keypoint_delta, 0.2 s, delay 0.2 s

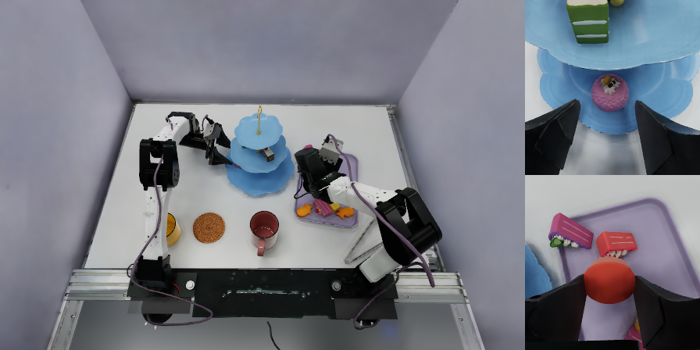R 224 841 536, 39 48 79, 90 1 -45, 53. L -101 880 623, 97 20 -11, -12 2 -99, 67. Camera 933, 2 86 52, 100 -2 0

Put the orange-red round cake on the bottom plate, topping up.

R479427418467430516398450570 L448479485508500512492513522
